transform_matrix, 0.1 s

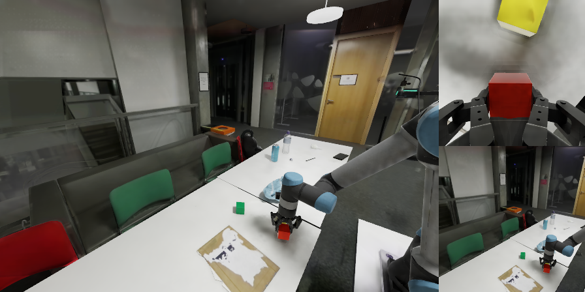R 441 69 58, 1 0 -100, -88 -48 -1, 46. Camera 289 706 720, 61 -71 -36, -76 -65 -2
matrix: 0.478 -0.878 0.008 0.441 -0.878 -0.478 -0.003 0.069 0.006 -0.006 -1.000 0.058; gripper: 0.046

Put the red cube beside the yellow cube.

matrix: 0.478 -0.878 0.002 0.440 -0.878 -0.478 -0.001 0.069 0.002 -0.001 -1.000 0.039; gripper: 0.006
